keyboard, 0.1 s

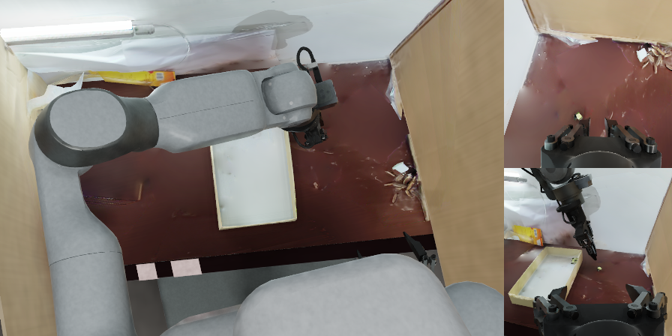R 228 1118 57, -32 51 80, 93 2 36, 89. L 143 1247 292, 34 94 5, 26 -4 -96, 24. Camera 1340, 0 99 17, 100 0 0

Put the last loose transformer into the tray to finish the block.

L> a1 f3 w1 q4 j1
